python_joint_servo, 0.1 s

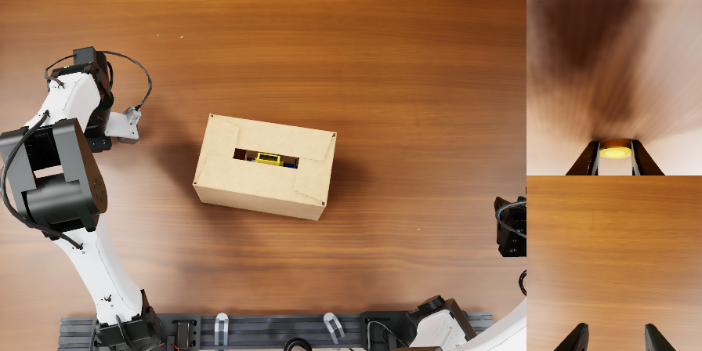R joints -63 52 44 -53 -44 -52, 199 -374 191, 77 2 -64, 2 -100 -1, 35. L joints 13 127 89 -54 -27 85, 377 407 15, -13 43 -90, -96 -28 0, 21. Camera 29 37 896, 30 -1 -95, -1 -100 0
right.servo_j([-1.096, 0.907, 0.765, -0.931, -0.763, -0.912])
right.gripper.move(0.035)
left.servo_j([0.219, 2.214, 1.553, -0.938, -0.463, 1.487])
left.gripper.move(0.021)

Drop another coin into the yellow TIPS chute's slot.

right.gripper.move(0.036)
left.servo_j([0.219, 2.206, 1.566, -0.950, -0.464, 1.487])
left.gripper.move(0.016)
